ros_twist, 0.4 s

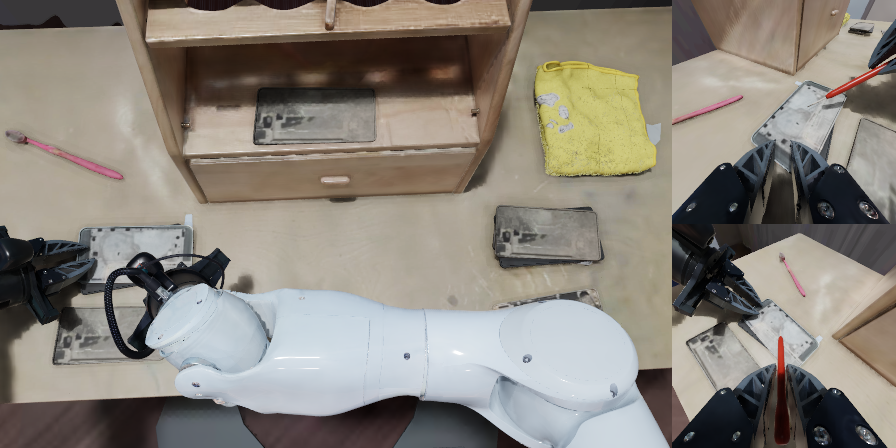R 394 210 75, 40 43 -81, 73 -68 0, 11. L 447 348 20, 42 -62 -67, -83 -56 -1, 19. Camera 234 8 835, 30 -3 -96, -4 -100 2

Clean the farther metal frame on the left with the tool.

right_twist: {linear: {x: 0.000, y: -0.011, z: -0.006}, angular: {x: -0.03, y: 0.00, z: -0.02}}
right_gripper: {position: 0.000}
left_twist: {linear: {x: 0.001, y: -0.001, z: -0.001}, angular: {x: 0.00, y: 0.00, z: 0.00}}
left_gripper: {position: 0.019}
